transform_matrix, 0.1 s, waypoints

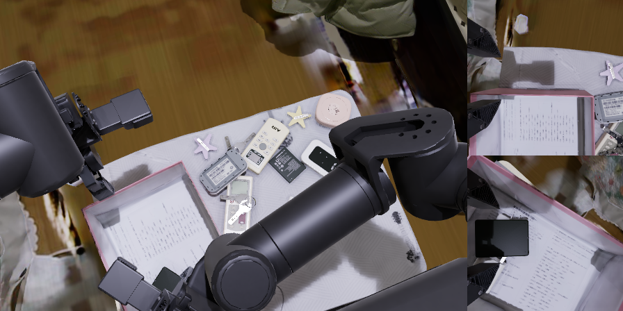R 188 150 95, 20 18 -96, 66 -75 0, 71. L 417 220 153, -1 0 -100, -98 -19 1, 58. Camera 159 55 905, 29 -9 -95, -29 -96 0
right matrix: 0.727 0.656 0.204 0.188 0.632 -0.755 0.175 0.150 0.269 0.002 -0.963 0.095; gripper: 0.071
left matrix: 0.191 -0.982 -0.007 0.417 -0.982 -0.191 0.004 0.220 -0.005 0.006 -1.000 0.153; gripper: 0.058

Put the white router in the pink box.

right matrix: 0.723 0.658 0.211 0.196 0.632 -0.753 0.184 0.140 0.280 0.000 -0.960 0.129; gripper: 0.072
left matrix: 0.191 -0.981 -0.007 0.418 -0.981 -0.191 -0.008 0.220 0.006 0.008 -1.000 0.153; gripper: 0.059
